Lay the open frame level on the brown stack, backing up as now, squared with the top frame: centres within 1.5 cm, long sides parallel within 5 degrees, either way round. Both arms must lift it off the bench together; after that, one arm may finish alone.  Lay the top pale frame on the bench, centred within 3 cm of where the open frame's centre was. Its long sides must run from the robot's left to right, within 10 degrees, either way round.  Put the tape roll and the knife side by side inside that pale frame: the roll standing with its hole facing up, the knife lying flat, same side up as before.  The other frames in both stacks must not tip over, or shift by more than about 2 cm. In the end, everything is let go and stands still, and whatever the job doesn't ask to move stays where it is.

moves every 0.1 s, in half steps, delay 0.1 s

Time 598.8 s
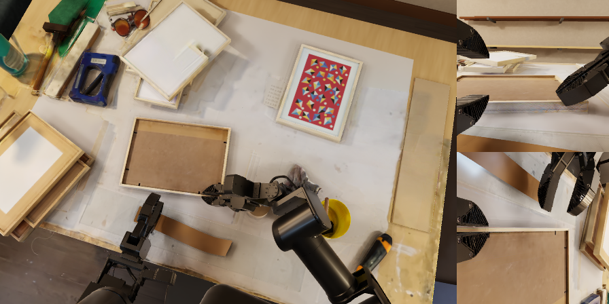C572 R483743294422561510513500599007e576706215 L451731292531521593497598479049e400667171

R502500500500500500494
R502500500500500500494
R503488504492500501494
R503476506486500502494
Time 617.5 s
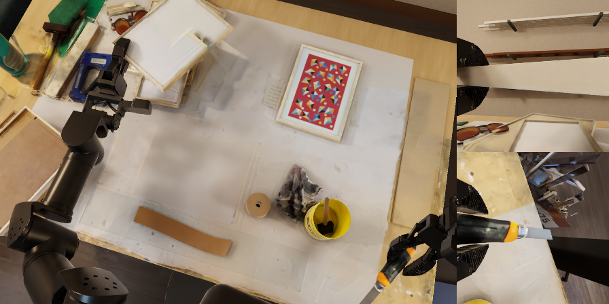C572 R606719245460578452424500564040e628645205 L427708402526496596501600504016e400686260

R449414498500518502490 L531502428489550508490
R406452505500528502490 L529504429489548508490
R378480507499528504490 L527508427490548512490
R372490512499528506490 L527506427494548513490
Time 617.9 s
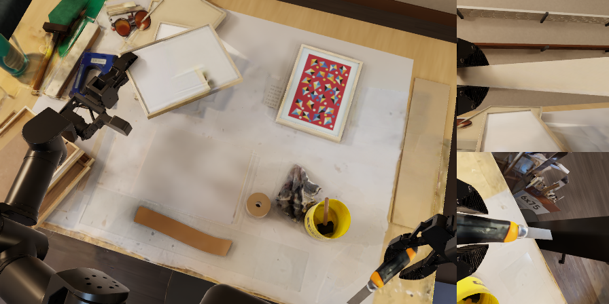C572 R592704245452577459435500576040e629634196 L435707387559505580496600497016e391676259

R372494510497528505490 L527512427497546517490
R374496508497528505490 L527514425497546517490
R374496508499528504490 L528518423499546520490
R374494508499530504490 L529516425503544522490
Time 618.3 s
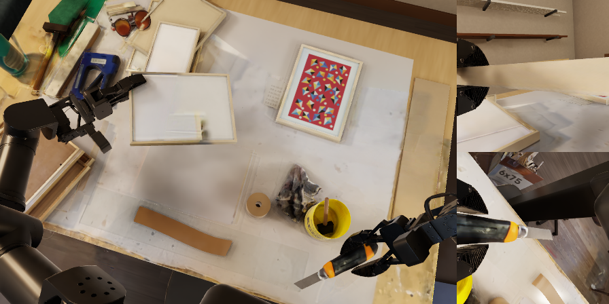C572 R566704249441575469454500589040e630634191 L441710370582516554482598498016e391669265

R382492507499526506490 L529516427505540519490
R393494505499522504490 L529518429505538519490
R427498501498514502490 L522516448502528514490
R453498497498506502490e500504514 L515510467501518508490
